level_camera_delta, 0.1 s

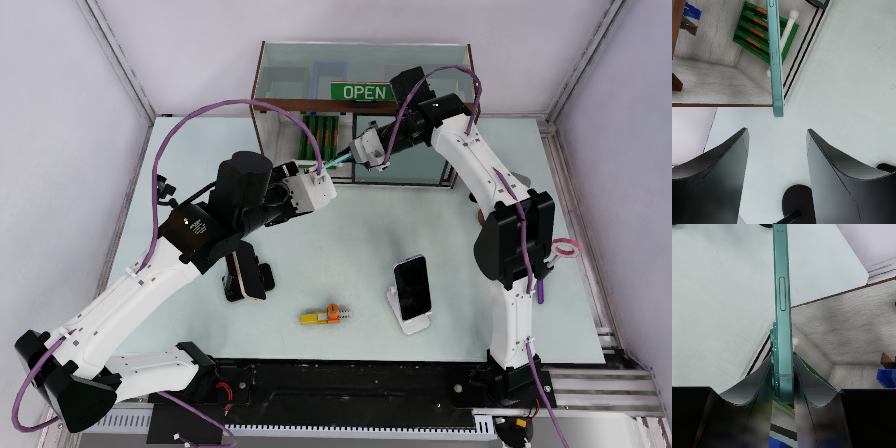R 1 705 575, -90 42 -11, -38 -65 66, 12. L -105 662 470, 46 50 73, 37 64 -67, 40. Camera 955, -2 86 51, 100 2 0

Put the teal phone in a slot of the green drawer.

R500498500501499501488 L497507507500496503501
